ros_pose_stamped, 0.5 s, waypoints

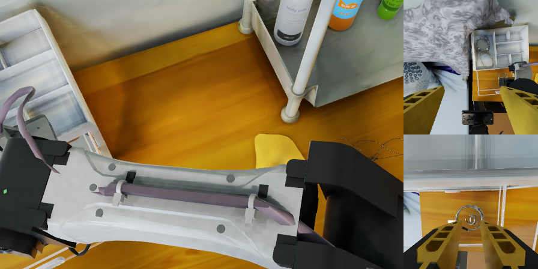R 268 92 105, 28 0 -96, 6 -100 1, 30. L 282 268 310, 47 -2 -88, -1 -100 2, 94. Camera 68 1 743, 32 -14 -94, -39 -92 0
right_pose: {position: {x: 0.2683, y: 0.0924, z: 0.1053}, orientation: {x: 0.989, y: 0.031, z: 0.143, w: 0.003}}
right_gripper: {position: 0.0296}
left_pose: {position: {x: 0.2821, y: 0.2680, z: 0.3098}, orientation: {x: 0.970, y: -0.001, z: 0.244, w: 0.012}}
left_gripper: {position: 0.0937}

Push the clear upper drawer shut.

right_pose: {position: {x: 0.2198, y: 0.0910, z: 0.1665}, orientation: {x: 0.982, y: 0.031, z: 0.184, w: 0.001}}
right_gripper: {position: 0.0173}
left_pose: {position: {x: 0.2821, y: 0.2679, z: 0.3100}, orientation: {x: 0.970, y: -0.001, z: 0.245, w: 0.012}}
left_gripper: {position: 0.0940}
